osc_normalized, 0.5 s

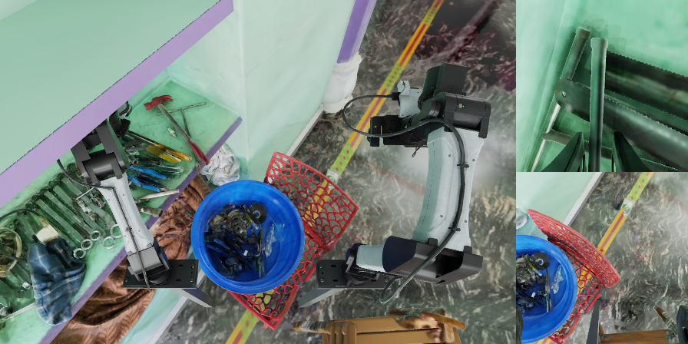R 273 -325 306, 47 0 -88, -1 -100 -1, 98. L 477 519 29, 16 31 -94, -16 -93 -34, 20. Camera -146 6 868, 49 -1 -87, 0 -100 1

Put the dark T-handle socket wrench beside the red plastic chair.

[0.000, 0.000, 0.000, 0.000, 0.000, 0.000, -1.00, 0.031, -0.001, 0.011, 0.011, -0.001, -0.005, 1.00]
